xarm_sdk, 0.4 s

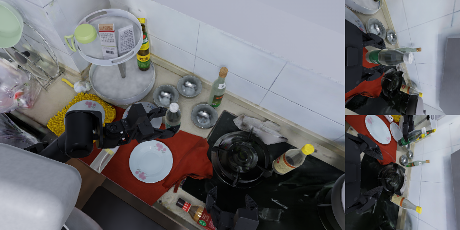R 381 -322 158, 79 25 -56, 29 -96 -3, 92. L 500 -40 154, 77 -47 -43, -53 -85 -2, 55. Camera 175 -227 974, 37 22 -90, 52 -86 0
right.set_servo_cartesian([380.6, -322.0, 158.0, -176.8, -55.7, 14.0])
right.set_gripper_position(850)
left.set_servo_cartesian([500.2, -40.0, 153.7, -177.1, -64.8, -34.5])
left.set_gripper_position(505)

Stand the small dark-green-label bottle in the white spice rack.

left.set_servo_cartesian([529.2, 7.1, 166.3, -165.8, -65.2, -27.4])
left.set_gripper_position(126)
